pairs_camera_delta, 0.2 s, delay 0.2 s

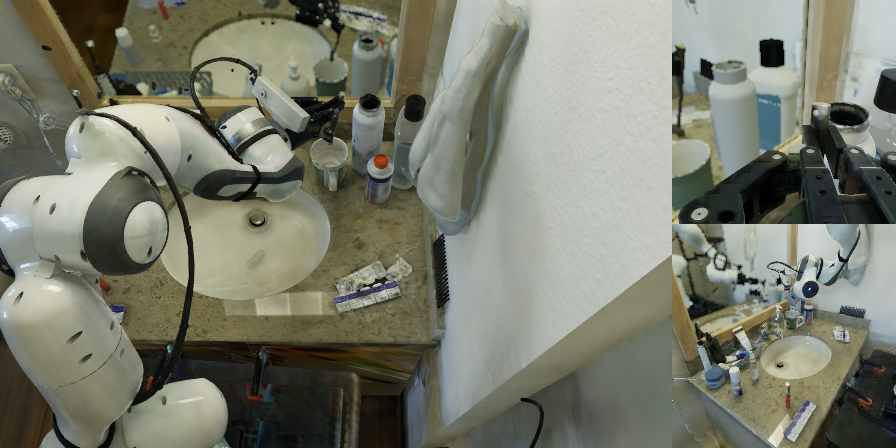R 2 -257 1170, 70 -51 49, 69 65 -32, 12. Camera 1186, -1 -46 -89

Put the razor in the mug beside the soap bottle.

position x=-2 y=+2 z=+13 rotation rx=-2.4 ry=-0.8 rz=-0.3 grip=-11
